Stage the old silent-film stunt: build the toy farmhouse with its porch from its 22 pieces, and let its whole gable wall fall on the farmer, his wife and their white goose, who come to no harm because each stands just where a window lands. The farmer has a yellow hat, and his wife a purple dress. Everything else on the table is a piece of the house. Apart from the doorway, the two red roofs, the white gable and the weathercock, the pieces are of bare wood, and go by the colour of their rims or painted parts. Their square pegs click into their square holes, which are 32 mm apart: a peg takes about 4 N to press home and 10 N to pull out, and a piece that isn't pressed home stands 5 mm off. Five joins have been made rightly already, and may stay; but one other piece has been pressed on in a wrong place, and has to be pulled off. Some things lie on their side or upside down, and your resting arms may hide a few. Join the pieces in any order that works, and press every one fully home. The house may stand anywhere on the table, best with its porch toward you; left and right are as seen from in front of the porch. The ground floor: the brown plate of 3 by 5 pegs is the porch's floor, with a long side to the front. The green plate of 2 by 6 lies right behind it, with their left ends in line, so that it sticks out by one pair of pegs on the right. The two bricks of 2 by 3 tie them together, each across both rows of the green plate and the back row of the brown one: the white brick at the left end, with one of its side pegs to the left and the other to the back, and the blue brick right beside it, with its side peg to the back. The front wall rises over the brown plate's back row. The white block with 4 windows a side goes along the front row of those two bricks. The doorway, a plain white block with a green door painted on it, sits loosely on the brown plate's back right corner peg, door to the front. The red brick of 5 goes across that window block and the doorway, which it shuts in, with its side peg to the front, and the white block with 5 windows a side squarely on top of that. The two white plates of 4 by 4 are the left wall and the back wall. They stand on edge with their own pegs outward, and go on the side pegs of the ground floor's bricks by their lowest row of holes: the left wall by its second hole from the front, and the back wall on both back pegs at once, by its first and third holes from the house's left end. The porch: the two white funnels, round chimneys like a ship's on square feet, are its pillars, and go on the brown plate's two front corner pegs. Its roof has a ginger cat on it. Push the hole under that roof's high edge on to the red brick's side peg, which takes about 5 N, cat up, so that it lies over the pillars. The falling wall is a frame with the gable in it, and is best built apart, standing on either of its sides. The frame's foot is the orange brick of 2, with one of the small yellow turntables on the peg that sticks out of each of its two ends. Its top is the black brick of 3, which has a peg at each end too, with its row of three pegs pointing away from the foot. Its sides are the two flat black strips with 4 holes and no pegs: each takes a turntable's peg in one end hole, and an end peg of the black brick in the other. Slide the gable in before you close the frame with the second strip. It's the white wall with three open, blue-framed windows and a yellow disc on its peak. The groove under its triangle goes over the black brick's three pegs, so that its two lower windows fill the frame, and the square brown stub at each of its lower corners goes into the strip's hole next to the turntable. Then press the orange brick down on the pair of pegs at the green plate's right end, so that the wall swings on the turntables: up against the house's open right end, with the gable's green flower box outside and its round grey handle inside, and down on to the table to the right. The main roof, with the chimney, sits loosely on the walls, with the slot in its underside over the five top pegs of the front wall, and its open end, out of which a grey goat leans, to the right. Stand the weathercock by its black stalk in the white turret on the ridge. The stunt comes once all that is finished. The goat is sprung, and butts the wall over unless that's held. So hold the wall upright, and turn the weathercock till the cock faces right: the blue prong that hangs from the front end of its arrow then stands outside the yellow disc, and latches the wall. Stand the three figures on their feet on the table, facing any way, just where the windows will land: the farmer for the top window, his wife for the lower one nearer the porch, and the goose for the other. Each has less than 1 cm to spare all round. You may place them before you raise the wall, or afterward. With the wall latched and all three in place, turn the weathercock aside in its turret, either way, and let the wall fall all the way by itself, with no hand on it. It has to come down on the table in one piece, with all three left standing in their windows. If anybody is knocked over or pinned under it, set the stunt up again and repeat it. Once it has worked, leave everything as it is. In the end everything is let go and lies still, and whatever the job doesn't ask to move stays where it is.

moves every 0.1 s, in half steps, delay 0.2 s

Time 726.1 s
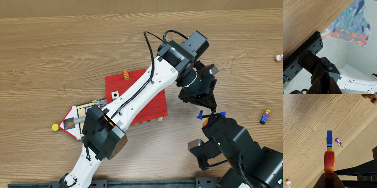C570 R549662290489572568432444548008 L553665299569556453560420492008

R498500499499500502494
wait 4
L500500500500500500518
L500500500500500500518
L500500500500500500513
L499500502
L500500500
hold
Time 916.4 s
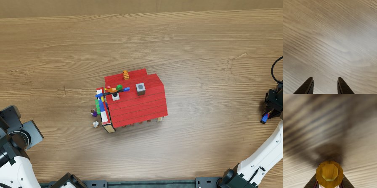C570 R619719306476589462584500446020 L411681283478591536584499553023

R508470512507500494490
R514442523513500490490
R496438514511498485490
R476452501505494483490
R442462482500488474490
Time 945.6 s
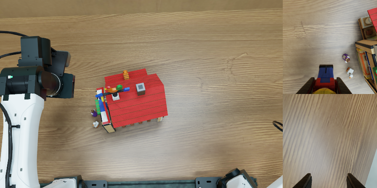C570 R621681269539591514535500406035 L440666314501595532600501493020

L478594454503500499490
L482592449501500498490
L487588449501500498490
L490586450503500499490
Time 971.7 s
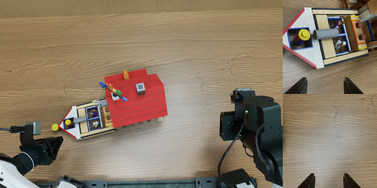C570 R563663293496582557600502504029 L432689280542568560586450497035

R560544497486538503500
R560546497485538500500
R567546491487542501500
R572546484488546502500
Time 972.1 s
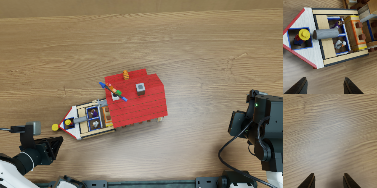C570 R575672293509587549598502479029 L432689280542568560586450497035

R560534482490538502500
R544524484493528501500
R520510493497514501500
R508504497500506500500
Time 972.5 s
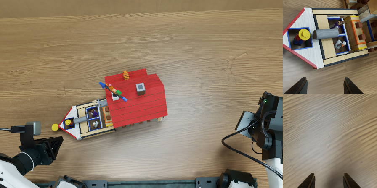C570 R585679291518590540591501458029 L432689280542568560586450497035

hold
hold
R503498499
R503498499
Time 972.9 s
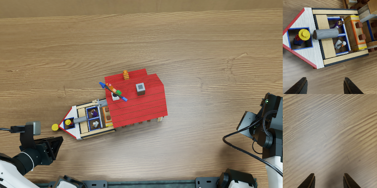C570 R586680291519590538589501455029 L432689280542568560586450497035

R503498499
R503498497
R503498499
hold
hold
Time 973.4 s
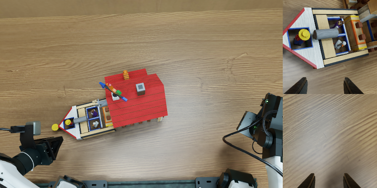C570 R586680290519590538589501454029 L432689280542568560586450497035

hold
hold
hold
hold
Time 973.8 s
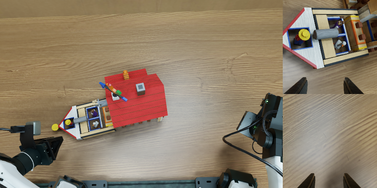C570 R586680290519590538589501454029 L432689280542568560586450497035

hold
hold
hold
hold
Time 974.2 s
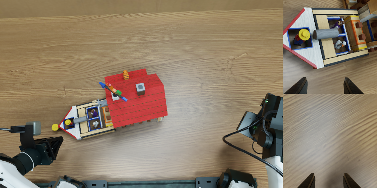C570 R586680290519590538589501454029 L432689280542568560586450497035

hold
hold
hold
hold
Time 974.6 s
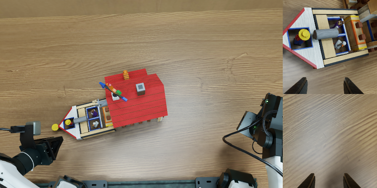C570 R586680290519590538589501454029 L432689280542568560586450497035

done
